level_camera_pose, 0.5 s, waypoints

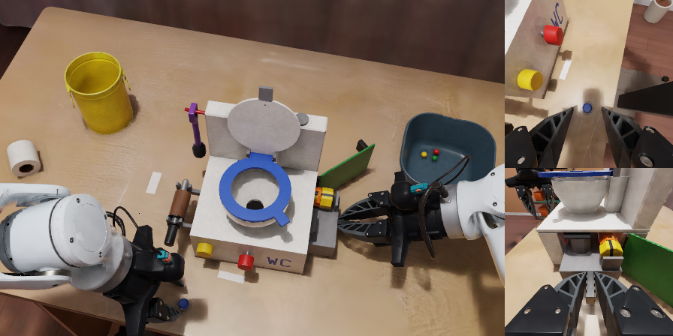R 146 767 352, -84 53 14, 17 1 99, 12. L -116 767 236, 41 91 1, 3 0 -100, 42. Camera 809, 0 86 51, 100 0 0
R536692338416553514517501599012 L471692309541591501503500400042

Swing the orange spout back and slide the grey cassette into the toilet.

R519692341416552514517500599000 L471692309541591501503500400041
